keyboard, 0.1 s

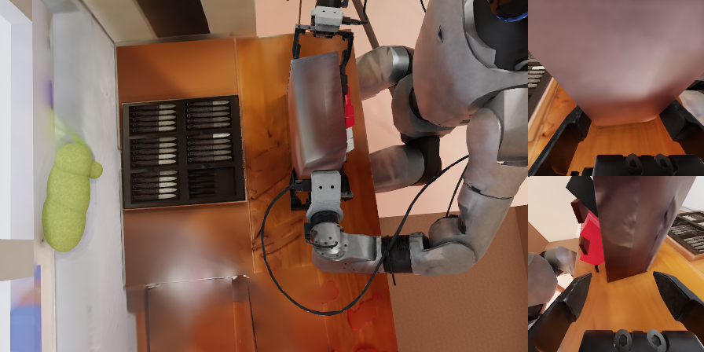R 111 792 343, -12 37 -92, -99 2 14, 82. L 101 791 135, -4 51 86, 100 -1 5, 76. Camera 841, 0 99 16, 100 0 0

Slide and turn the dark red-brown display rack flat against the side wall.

L> a1 w2 e1 x40
